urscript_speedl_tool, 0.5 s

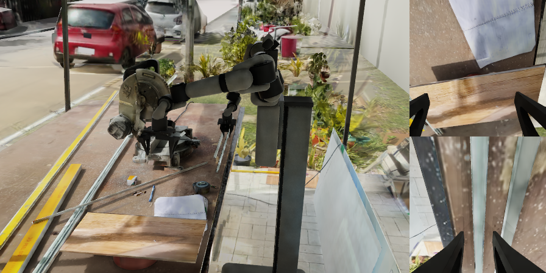R 128 822 2275, 1 99 13, -99 -1 15, 30. L -164 577 1404, -3 100 -8, 96 1 -29, 89. Camera 853, 0 34 94, 100 0 0

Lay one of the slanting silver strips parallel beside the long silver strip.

speedl(in_tool([0.010, 0.000, 0.023, 0.00, 0.00, 0.00]), a=5) # right
rq_move(169) # right
speedl(in_tool([0.000, 0.000, 0.000, 0.00, 0.00, 0.00]), a=5) # left
rq_move(1) # left
